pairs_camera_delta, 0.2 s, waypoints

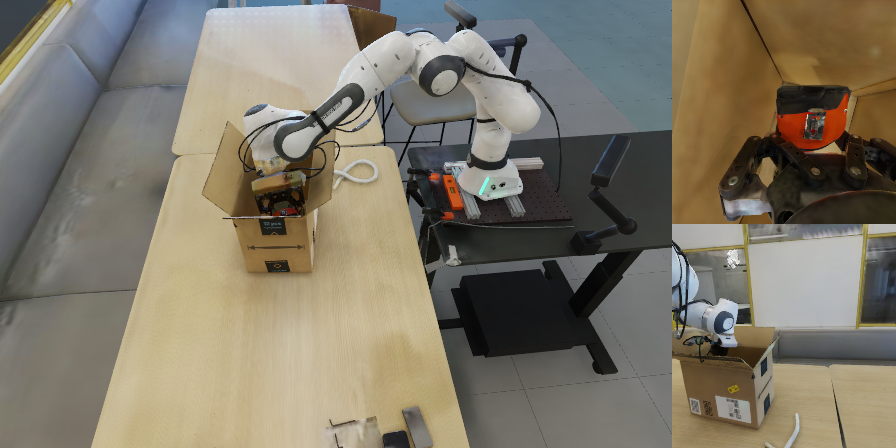R -153 -16 1289, 17 83 52, -97 23 -4, 72. Camera 1104, 0 -67 -74

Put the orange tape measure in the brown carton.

position x=-15 y=+75 z=+61 rotation rx=+0.9 ry=+7.5 rz=+3.5 grip=-40
